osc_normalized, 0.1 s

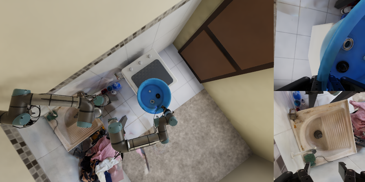R 420 -288 586, 19 13 -97, 8 99 15, 62. L -653 165 292, -14 -29 -95, 33 -92 23, 9. Camera -420 -67 1495, -3 -5 -100, -90 43 1

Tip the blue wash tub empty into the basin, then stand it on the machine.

[0.000, 0.000, 0.000, 0.000, 0.000, 0.000, -0.41, 0.130, 0.157, 0.027, 0.001, -0.006, -0.054, 1.00]
